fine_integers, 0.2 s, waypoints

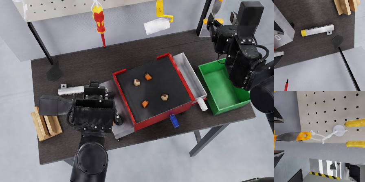R 561 -308 311, 92 -20 -34, -21 -98 0, 55. L 484 88 191, 64 -1 -77, 74 -28 62, 31. Camera 142 44 953, 38 -10 -92, -25 -97 0
56094,-30839,31069,24595,-2623,17309,5529,48412,8816,19062,20957,15667,7532,3053

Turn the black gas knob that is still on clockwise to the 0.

56095,-30829,31067,24595,-2596,17298,5470,48188,8000,18715,20220,17159,6031,3001
